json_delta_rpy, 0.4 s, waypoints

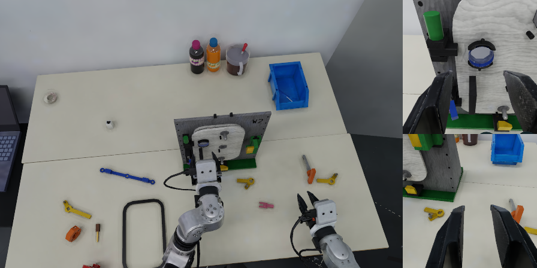R 272 -263 179, 93 15 -33, 16 -99 -1, 24. L 394 8 232, 97 4 -25, 4 -100 0, 48. Camera 79 22 1017, 44 -2 -90, -8 -100 -2

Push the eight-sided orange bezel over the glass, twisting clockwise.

{"right": {"position": {"x": 0.0, "y": 0.1, "z": 0.0}, "rotation": {"roll": -0.1, "pitch": 0.0, "yaw": 0.0}, "grip": 0.30}, "left": {"position": {"x": -45.2, "y": 135.0, "z": -70.8}, "rotation": {"roll": -7.2, "pitch": 10.2, "yaw": 14.4}, "grip": 0.77}}
